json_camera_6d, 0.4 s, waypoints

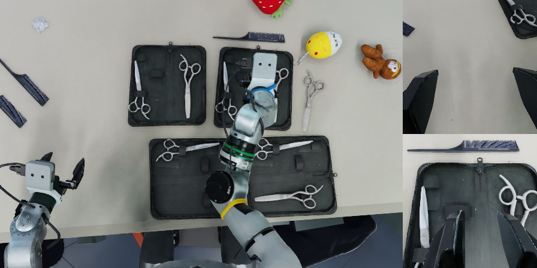R 138 -142 823, 7 -56 83, 100 7 -5, 34. L -307 58 751, 13 -71 69, 99 17 -1, 70. Camera 845, 2 -19 -98
{"right": {"position": [0.138, -0.142, 0.823], "rotation": [0.029, -0.827, -0.561, 0.997, 0.066, -0.046], "gripper": 0.034}, "left": {"position": [-0.307, 0.058, 0.751], "rotation": [0.107, -0.687, -0.719, 0.986, 0.168, -0.013], "gripper": 0.070}}

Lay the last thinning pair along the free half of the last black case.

{"right": {"position": [0.284, -0.089, 0.839], "rotation": [0.181, -0.920, -0.347, 0.980, 0.200, -0.020], "gripper": 0.034}, "left": {"position": [-0.307, 0.058, 0.751], "rotation": [0.107, -0.687, -0.718, 0.986, 0.167, -0.013], "gripper": 0.070}}
